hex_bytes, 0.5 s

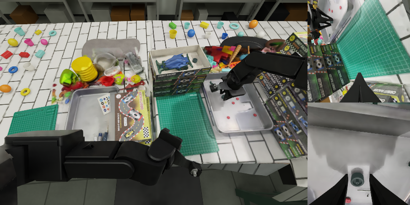R 335 563 351, -1 100 1, -18 -1 98, 35. L 71 468 121, 47 69 55, -31 71 -63, 0. Base. Camera 580, -1 87 49, 100 1 0

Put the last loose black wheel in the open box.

8138068027FD80F7FADE3800800800800800800FFF800800800
